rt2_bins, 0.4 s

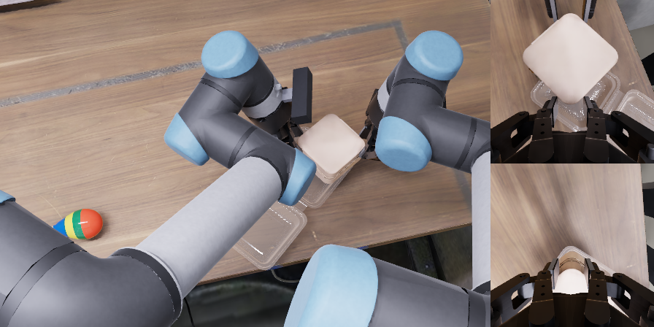R 445 -336 131, 5 15 -99, -95 30 0, 32. L 484 -211 122, -13 -39 -91, -96 29 1, 32. Camera 7 -4 1138, 41 -10 -91, -23 -97 0

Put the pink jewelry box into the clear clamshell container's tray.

0 131 136 126 129 128 140 159 125 138 126 128 129 141 158
